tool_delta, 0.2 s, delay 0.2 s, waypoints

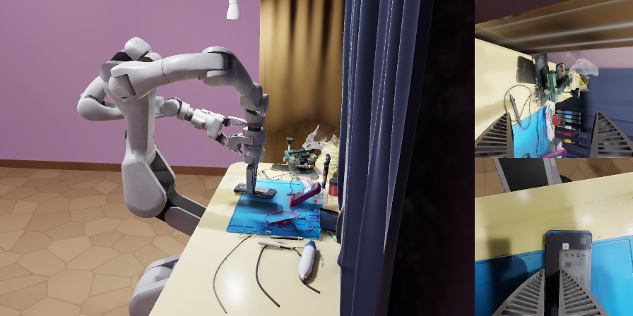R 53 774 1782, -3 100 1, 34 0 94, 18. L 36 654 2023, 92 38 -13, 38 -93 -5, 119. Camera 802, 0 34 94, 100 0 0

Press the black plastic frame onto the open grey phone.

R500500502500500500494
